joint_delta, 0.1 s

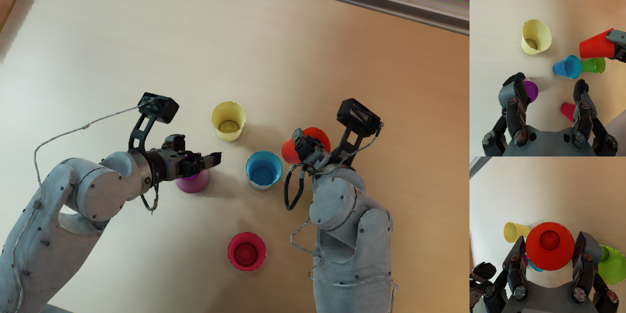R joints -69 -97 73 -94 -74 30 59, 526 -39 146, 66 26 -71, -11 -89 -43, 81. L joints 86 -70 -82 -111 40 10 -56, 440 164 149, 60 -46 -65, -13 -86 49, 77. Camera 222 25 939, 28 9 -96, 30 -95 0

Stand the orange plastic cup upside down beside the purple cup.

R462511619448664409501460 L473447438566364455497501
